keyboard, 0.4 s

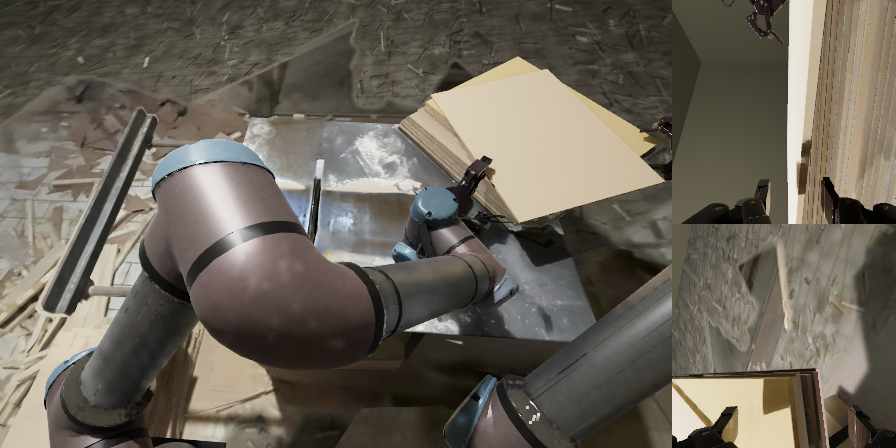R 745 646 618, -27 71 65, 28 70 -65, 88. L 325 626 547, 64 0 77, 0 100 0, 44. Camera 759, -3 84 54, 100 3 0

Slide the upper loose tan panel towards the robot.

L> r2 x44
